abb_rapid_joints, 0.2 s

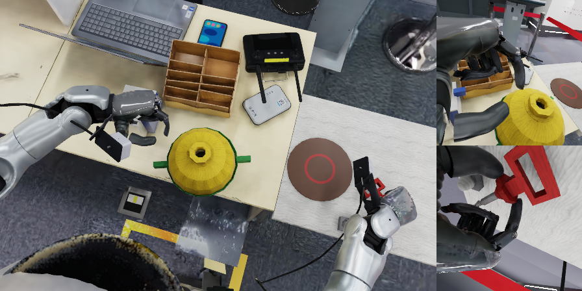R joints -13 -8 -15 -71 69 7 32, 401 -480 41, 5 -1 -100, 69 -72 4, 35, tips 68 126 82, 21 162 114, 8 114 53, -11 115 52, -33 111 53. L joints -43 31 -50 -88 -16 -22 -23, 361 108 250, -33 -64 -70, -53 74 -42, 25, tips 46 -113 93, 15 -139 115, -6 -101 57, -21 -103 55, -45 -99 55. Camera 157 -85 1002, 28 7 -96, 26 -97 0
T_ROB_R: MoveAbsJ [-13.2,-7.9,-15.1,-70.5,69.0,6.9,32.4], vmax, fine, tool0;
T_ROB_R: g_MoveTo 35.1;
T_ROB_R: Set_thumb [67.6,126.3,81.7];
T_ROB_R: Set_index [20.5,161.8,113.6];
T_ROB_R: Set_middle [8.1,113.6,53.4];
T_ROB_R: Set_ring [-11.3,114.6,52.1];
T_ROB_R: Set_little [-33.5,110.8,52.5];
T_ROB_L: MoveAbsJ [-42.7,30.9,-50.0,-87.9,-15.9,-22.5,-22.8], vmax, fine, tool0;
T_ROB_L: g_MoveTo 25.3;
T_ROB_L: Set_thumb [45.9,-112.7,92.7];
T_ROB_L: Set_index [15.2,-139.3,114.7];
T_ROB_L: Set_middle [-6.0,-100.7,57.4];
T_ROB_L: Set_ring [-21.1,-103.2,55.5];
T_ROB_L: Set_little [-44.7,-99.3,55.4];

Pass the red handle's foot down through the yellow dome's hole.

T_ROB_R: MoveAbsJ [-10.8,-5.8,-16.8,-77.8,69.6,12.6,29.3], vmax, fine, tool0;
T_ROB_R: g_MoveTo 0.0;
T_ROB_R: Set_thumb [67.7,126.2,81.8];
T_ROB_L: g_MoveTo 26.6;
T_ROB_L: Set_thumb [45.2,-113.2,91.9];
T_ROB_L: Set_index [15.2,-138.7,114.5];
